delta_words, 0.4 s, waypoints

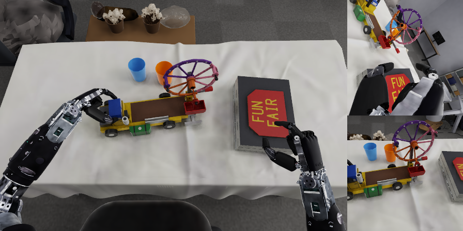R 257 571 214, -60 22 77, 37 -77 52, 45, tips 28 8 146, 17 74 142, 2 26 75, -14 30 76, -32 34 79. L -192 679 337, 70 71 10, -15 2 99, 69, tips -16 2 143, -7 93 137, 6 33 70, 22 35 69, 39 39 69. Camera 772, 0 91 42, 100 0 0

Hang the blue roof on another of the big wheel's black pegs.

R open 5t500500500i500499500m500500500 L right 10 up 104 near 12 tipnear 15 ccw 5 tipright 21 close 46t500500500i500500500
